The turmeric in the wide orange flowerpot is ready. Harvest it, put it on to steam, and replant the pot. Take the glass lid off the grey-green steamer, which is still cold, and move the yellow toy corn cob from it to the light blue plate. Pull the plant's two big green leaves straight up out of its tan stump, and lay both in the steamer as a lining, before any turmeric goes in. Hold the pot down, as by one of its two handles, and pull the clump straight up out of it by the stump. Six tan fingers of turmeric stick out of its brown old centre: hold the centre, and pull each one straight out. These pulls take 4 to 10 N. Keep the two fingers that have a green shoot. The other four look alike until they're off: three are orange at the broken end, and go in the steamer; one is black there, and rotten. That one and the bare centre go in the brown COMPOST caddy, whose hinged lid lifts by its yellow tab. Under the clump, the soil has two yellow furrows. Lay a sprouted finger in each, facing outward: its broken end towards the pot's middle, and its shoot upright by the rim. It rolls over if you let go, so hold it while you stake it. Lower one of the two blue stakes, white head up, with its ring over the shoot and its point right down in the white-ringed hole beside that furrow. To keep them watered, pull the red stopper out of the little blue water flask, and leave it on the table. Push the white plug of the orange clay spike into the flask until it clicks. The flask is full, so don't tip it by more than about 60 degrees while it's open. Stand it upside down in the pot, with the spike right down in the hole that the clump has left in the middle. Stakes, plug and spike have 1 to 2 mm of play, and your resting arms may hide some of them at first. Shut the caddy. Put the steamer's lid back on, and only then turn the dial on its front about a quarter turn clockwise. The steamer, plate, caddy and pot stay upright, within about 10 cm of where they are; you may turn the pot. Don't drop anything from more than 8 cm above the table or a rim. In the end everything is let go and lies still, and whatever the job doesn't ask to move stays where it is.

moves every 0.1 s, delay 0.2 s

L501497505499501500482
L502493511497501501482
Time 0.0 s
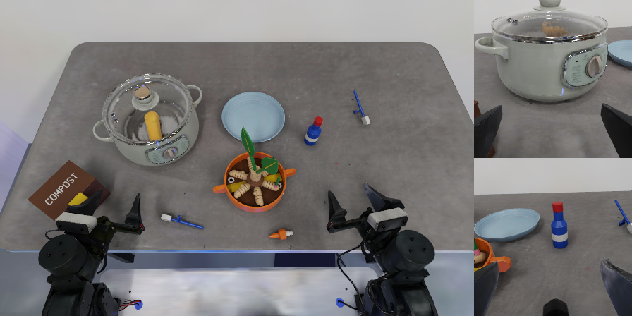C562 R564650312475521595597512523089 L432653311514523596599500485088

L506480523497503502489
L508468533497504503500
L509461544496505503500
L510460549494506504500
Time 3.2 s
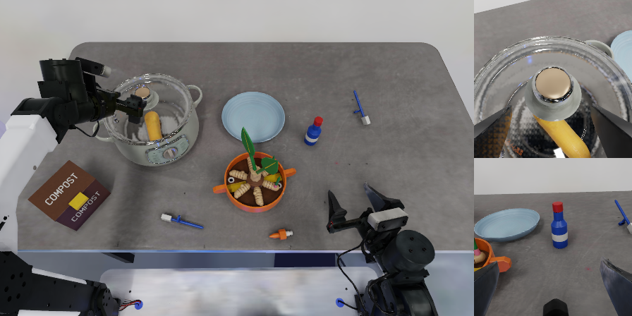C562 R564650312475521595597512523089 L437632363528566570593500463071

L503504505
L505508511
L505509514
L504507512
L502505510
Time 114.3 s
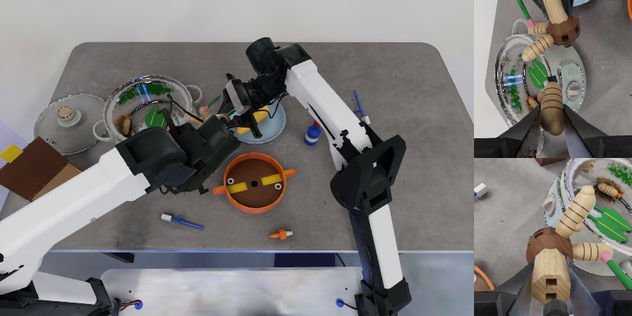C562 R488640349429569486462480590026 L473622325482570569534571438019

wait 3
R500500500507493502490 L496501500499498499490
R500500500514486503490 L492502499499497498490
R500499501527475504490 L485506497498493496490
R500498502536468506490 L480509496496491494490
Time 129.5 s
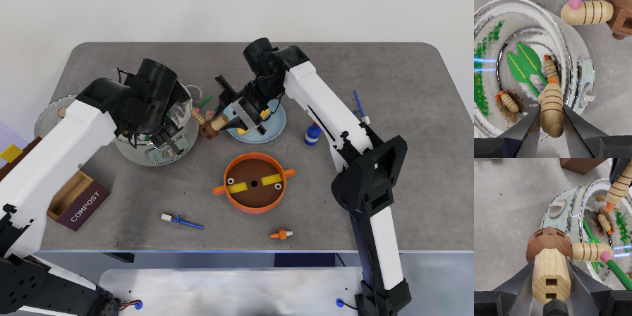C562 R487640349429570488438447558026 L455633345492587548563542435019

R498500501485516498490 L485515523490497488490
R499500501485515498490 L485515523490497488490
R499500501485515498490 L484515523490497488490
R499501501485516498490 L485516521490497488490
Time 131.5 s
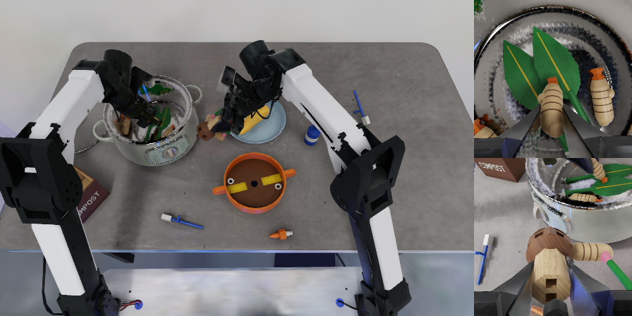C562 R485641348429569487513532594026 L439662368515596525581502442019

R498499502486515498490 L504503499
R499500502485516498490 L503502499
R499501502485516498490 L502502499
R498501502485515498490 L501502499
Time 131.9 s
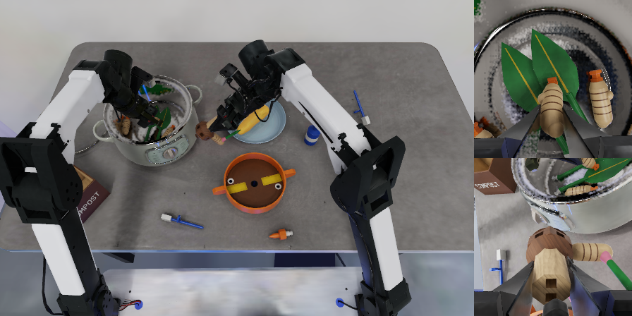C562 R485640348428569487531548582026 L440662368517595525581501441019

R498500503486515499490 L501502499
R498500502486515499490 L501502499
R498501502486515498490
R498499503487515498490
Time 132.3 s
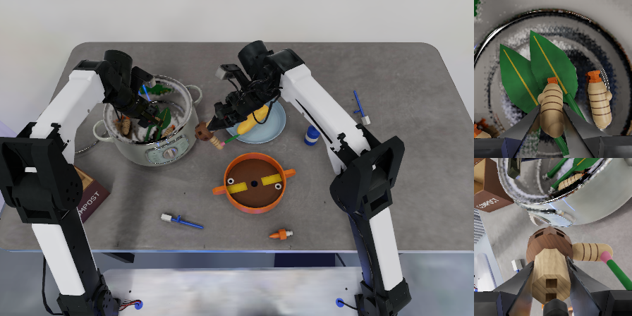C562 R484641347428568487548562562026 L440662368517595525580501440019

R498499503487515498490
R498499503487515498490
R499499503487515498490
R499499503487516498490
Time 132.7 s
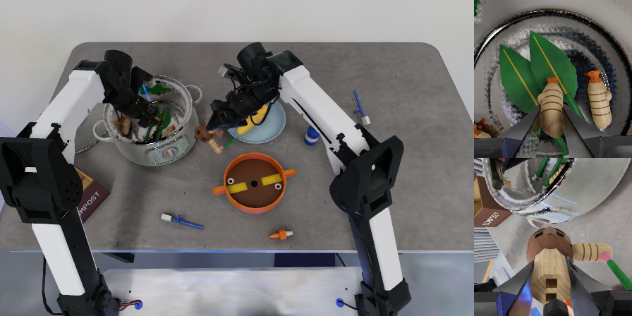C562 R484641347428568486558570541026 L440662368517595525580501440019

R499499503486516498490
R498499503487515498490
R498500503487515498490
R498500503486515498490
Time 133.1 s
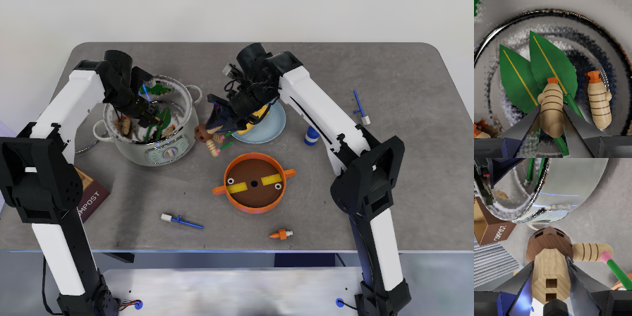C562 R484641347428568487567573511026 L440662368518595525580501440019

R499500503486515498490
R499500503486515498490
R499501503486516498490
R499501503486516498490
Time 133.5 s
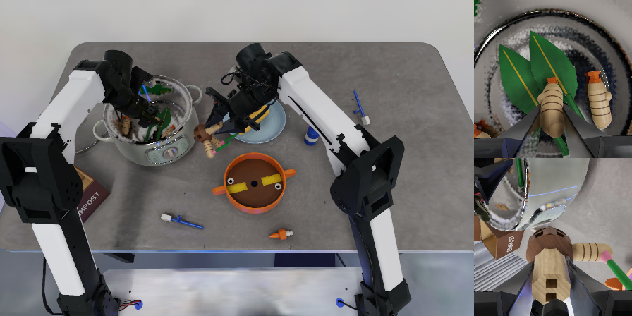C562 R483641346427567487569571484026 L440662368518595525580501440019

R499500503487515498490
R499499503487515498490
R498500503486515497490
R498500503488514498490
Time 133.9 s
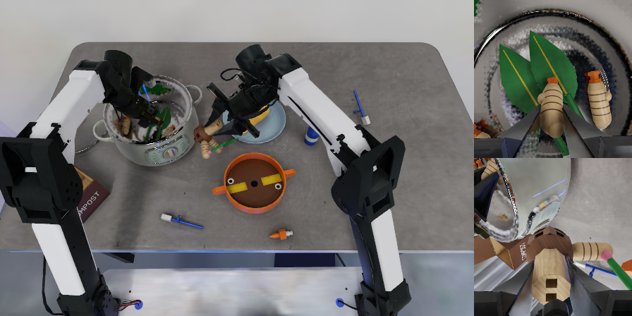C562 R483642346427567487565563458026 L440662368518595525580501440019

R499501503489512498490
R500501503493509498490
R500500503496507499490
R500501503499504499490
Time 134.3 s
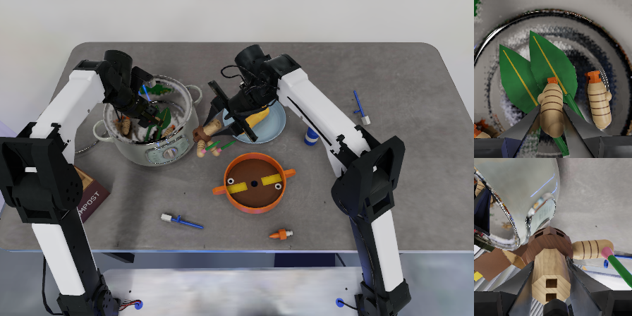C562 R482642346427567487559552438026 L440662368518595525580501440019

R500501504
R501501504
R501500504
R501500504
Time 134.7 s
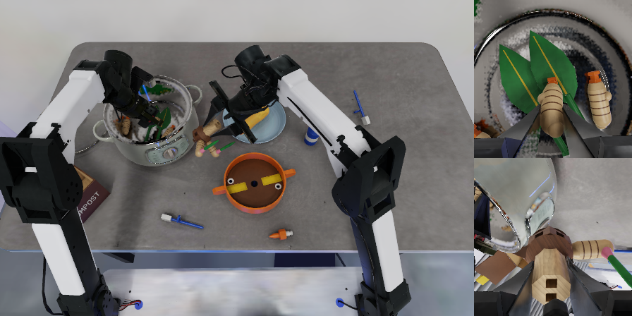C562 R482642345427567487556549433026 L440662368518595525580501440019

R501501503
R501501503
hold
hold
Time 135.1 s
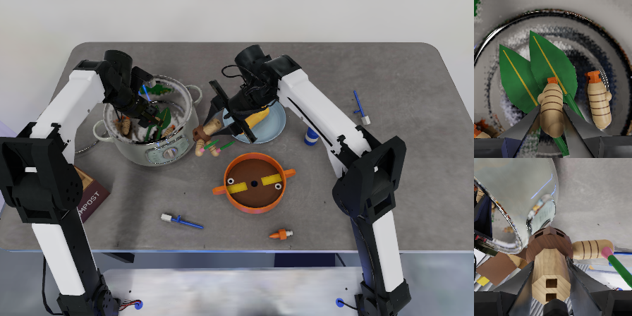C562 R482642346427567489556550434026 L440662368518595525580501440019

hold
L500500500499500500518
L500500500499500500518
L499500499500499501514
L498491504504499500500
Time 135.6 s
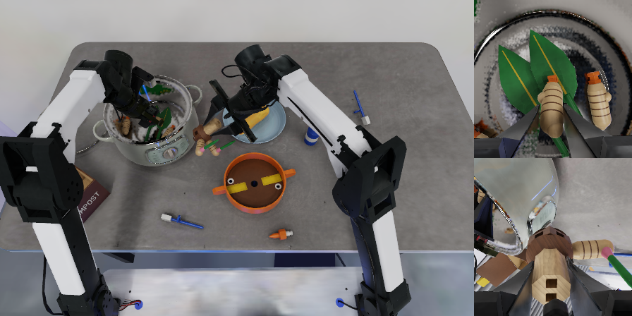C562 R482642346427568489556550434026 L440664367518596523580499440027

L498489506504499500500
L498493505
L498497502
L498494499
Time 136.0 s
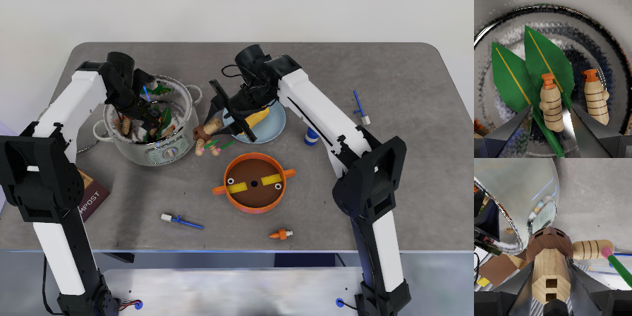C562 R482642346427568489556550434026 L441664367518596523580500440034

L498489499
L497476498
L497468497
L499464492502501502500
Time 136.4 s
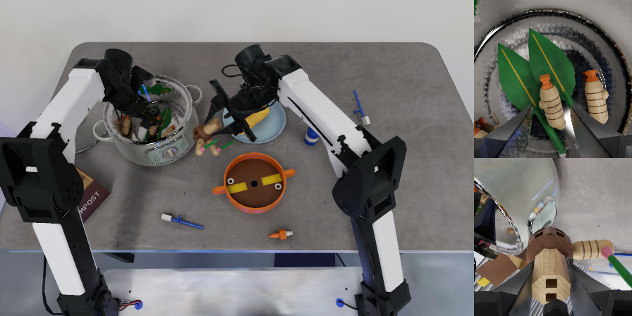C562 R483642346427568489556550434026 L440661368518595524580500441034

L502465487503502503500
L508471483508504505500
L513478480511505507500
L517486480515506509500
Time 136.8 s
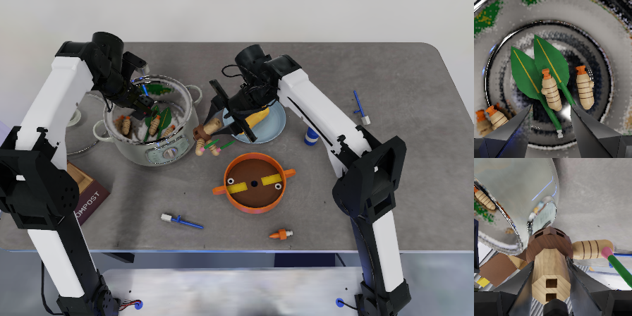C562 R483642346427568489556550434026 L440647365516595528580504440034

L518490481518507510500
L519490481520507510500
L519489482521506510500
L519488482521505508500
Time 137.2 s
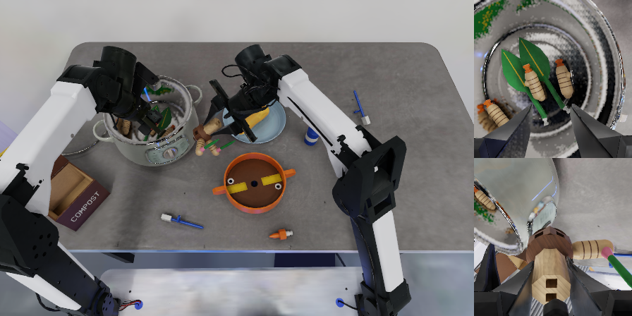C562 R483642346427568489556550434026 L446643356509591540574521436034

L519488481520505507500
L519487480521503505500
L520487479521502503500
L520486479521501500500
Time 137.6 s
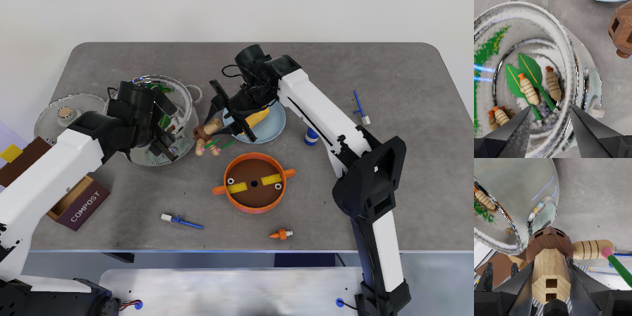C562 R483642346427568489556550434026 L455640345503578562564546439034

L521485479521500498500
L521485478522499497500
L521485477522499497500
L519489479521498495500
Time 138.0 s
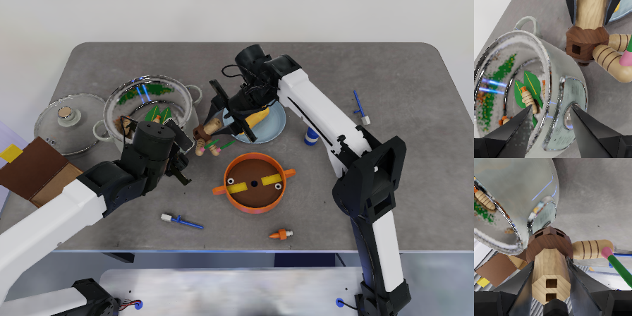C562 R483642346427568489556550434026 L462637336504563577560560448034

L519493481520498494500
L518501487518497492500
L518505492517497491500
L514507502514497491500
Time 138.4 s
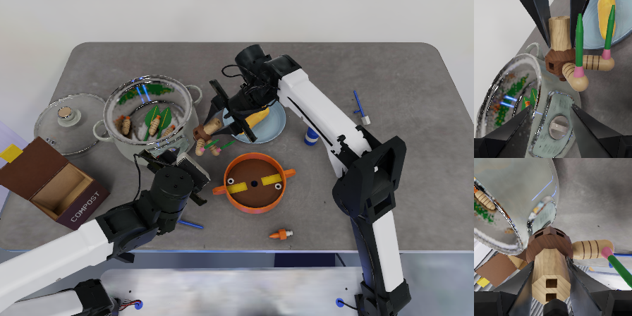C562 R483642346427568489556550434026 L471637326507540591561571465034

L511505509511498492500
L507501510508498494500
L504498510505499496500
L502498511503499497500
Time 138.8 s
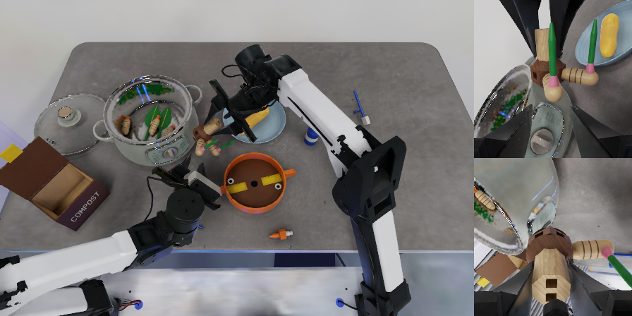C562 R483642346427568489556550434026 L477642326507526596567570476034

L502499510
L503498509
L502498508
L502499508
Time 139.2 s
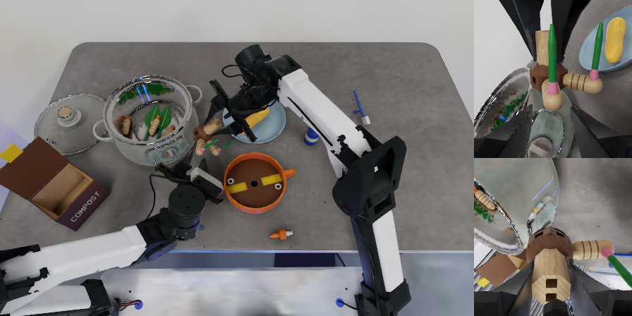C562 R483642346427568489556550434026 L477643330507524597569569479034

L502498508
L502497506
L502497504
L501497502
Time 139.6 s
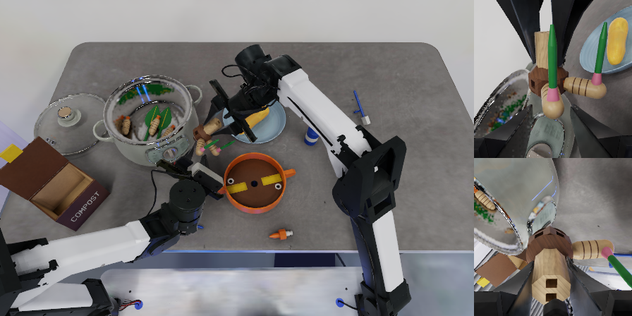C562 R483642346427568489556550434026 L477644333507523597569569479034

L501497501
L501497501
L501497501
L501498500
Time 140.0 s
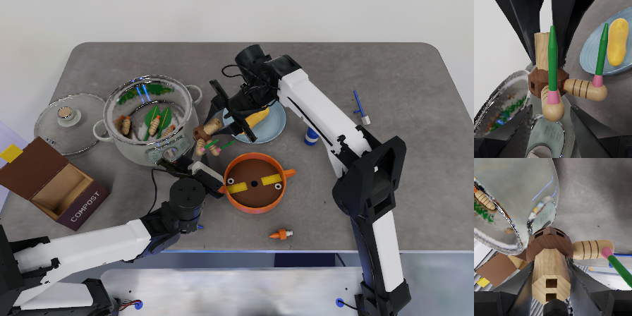C562 R483642346427568489556550434026 L477644333507523597569569479034

hold
hold
hold
L500499500501500500465
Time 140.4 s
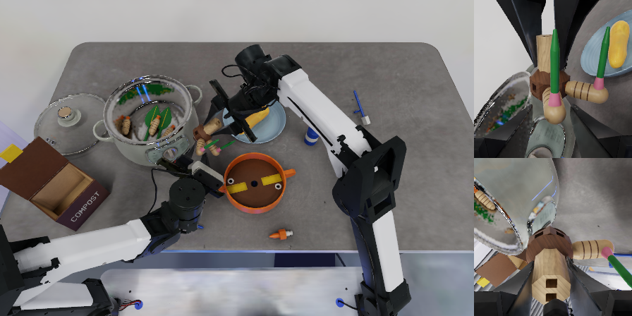C562 R483642346427568489556550434026 L478643333507523597569569479034

L500500500500500500465
L500500500500500500479
L500501500500500500482
L500501500500500500482
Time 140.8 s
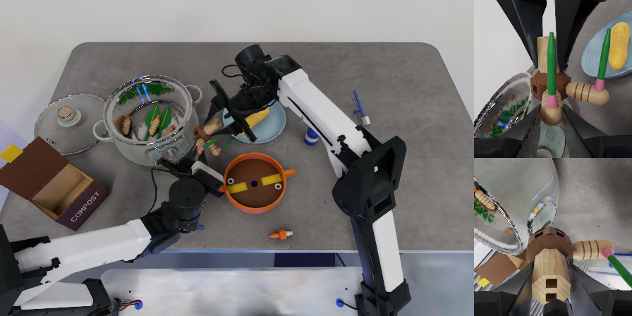C562 R483642346427568489556550434026 L478643334507522597570569479019

L500501500500500500482
L500500497
L499498495498499501490
L499496490496499501490
L498494486495498501490
R501501505 L499491481495498502490
R502501505 L499488480494497502490
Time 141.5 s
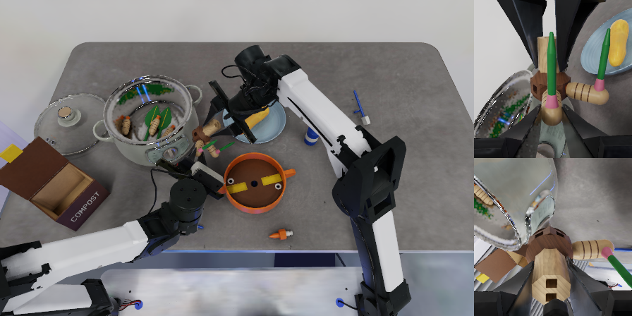C562 R482641345426566487556549434026 L477642332506524597569569479019

R499500498 L495487481494495502490
R499500496 L494488481494495503490
R499500496 L494489483495496503490
R498499497 L494489485496496503490
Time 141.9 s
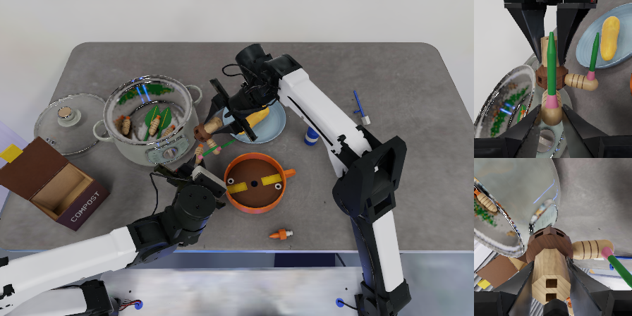C562 R483642347427568491556550434026 L478637324504532595568569475019

R498498497 L495492490497496502490
R499498498 L495494493498497501490
L496496497
L497497499
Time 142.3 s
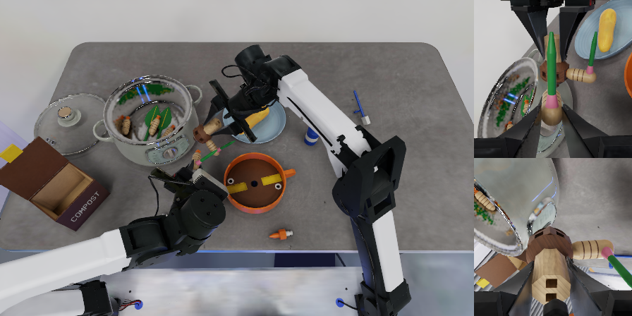C562 R482642347427568490556550434026 L478633319500537593567569473019

L498497501
L498497501
L498497501
L498497501
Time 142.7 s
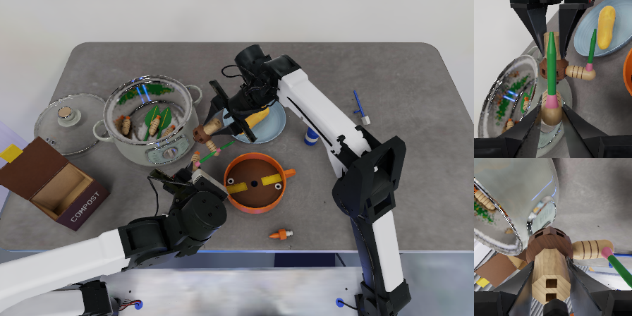C562 R482642346427568489556550434026 L477633318500538593567569472019

L498498501
L499498500
hold
hold
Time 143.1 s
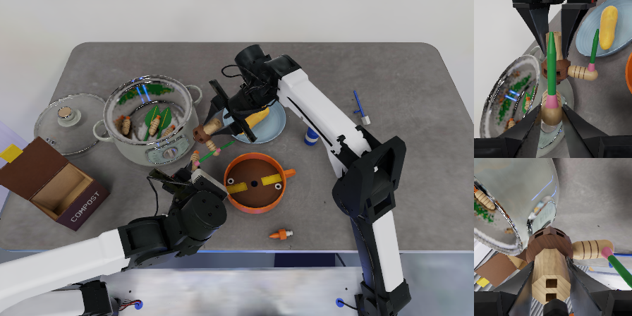C562 R482642346427568489556550434026 L477633318499537593567569473019

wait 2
R504501499500501498490 L500501500500502499490
R508501497500502496490 L501503500500504498490
R517502495501504491490 L503506501499508496490
R524503493502506487490 L504508501498512494490
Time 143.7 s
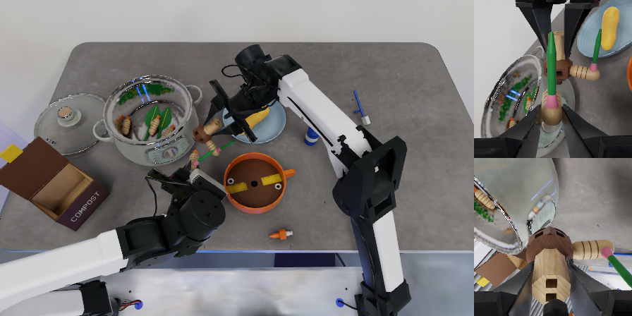C562 R483642346427568489556550434026 L477632318499537593568569474019

R531503491502508483490 L505508501498516492490
R535504490503510480490 L507509500498519490490
R538505488503510479490 L508509500498520490490
R538505488503510479490 L509509500498521490490
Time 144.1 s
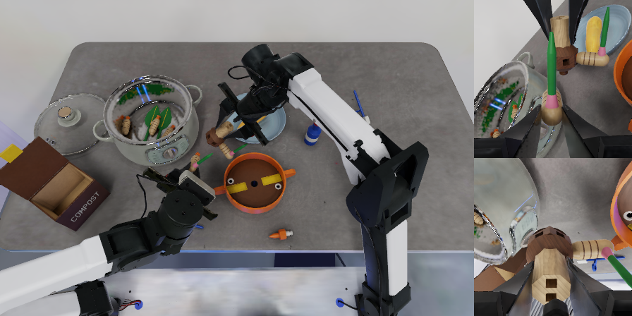C562 R490641343436577495558544432026 L476635319512538592569563464019

R538507488503510479490 L509509499498521490490
R538508488504510479490 L510508498498521489490
R539510488505510479490 L510508497499521489490
R539511489506510479490 L510507497499521489490
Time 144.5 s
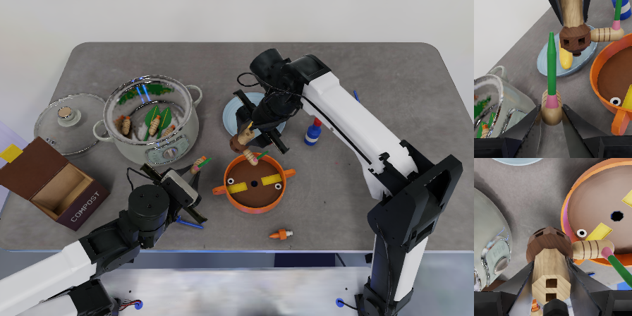C562 R504641339457590505559533427026 L477640319537539585566553447019

R539512490507509479490 L509507497499522489490
R539512490507509479490 L509506497499522489490
R539512491508509480490 L509506495500522489490
R539511492509508480490 L508505495500522488490
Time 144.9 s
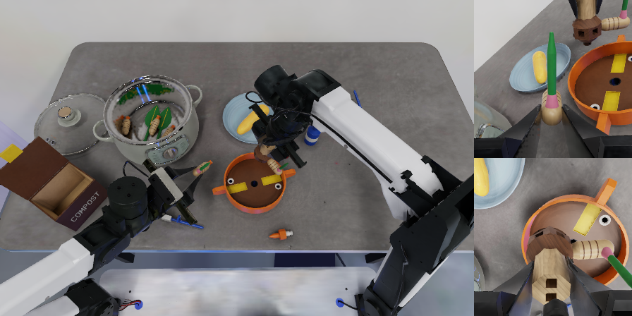C562 R517644333481597514558523422026 L478644320560535572559542431019

R538512492510508480490 L507506495500521488490
R538513492510507481490 L507505495500521489490
R537515493511507482490 L506504494501520490490
R536515493512506482490 L505502494501518491490
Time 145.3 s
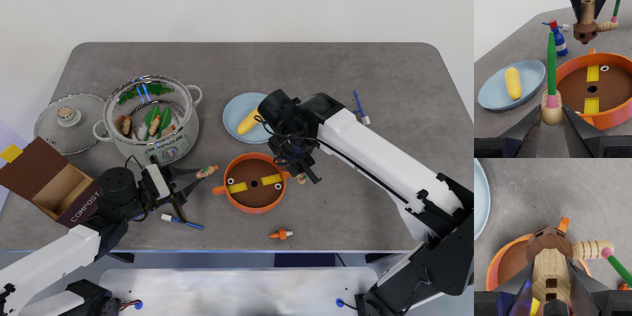C562 R532649328508597525555517418026 L480649320581526552545530416019

R535515494512505482490 L504500495502513493490
R536514494513505482490 L503499495502510495490
R535515494513505482490 L502499496501506497490
R534514494512505483490 L501499496501504498490
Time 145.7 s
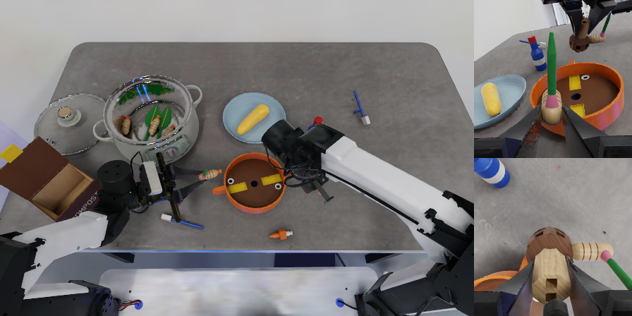C562 R544656324528589535553516417026 L482651320591518537532526409019

R522507498509503489490 L500499496
R517508500507502491490 L500500496
R514511500507502492490 L501501496
R515513499506502491490 L501501496
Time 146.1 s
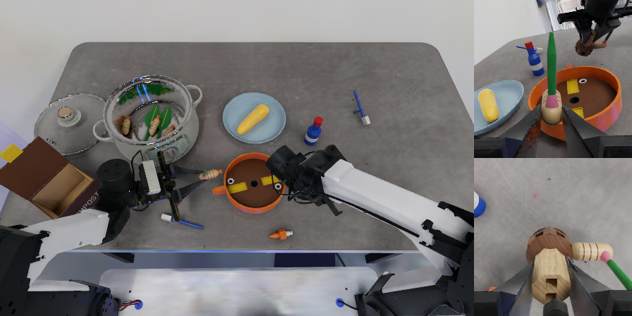C562 R554662321542580542552517416026 L482650320592516535530526408019

R511511500505501493490 L500501497
R508508501503501495490 L500500498
R505507502503500496490
R506506502503500496490
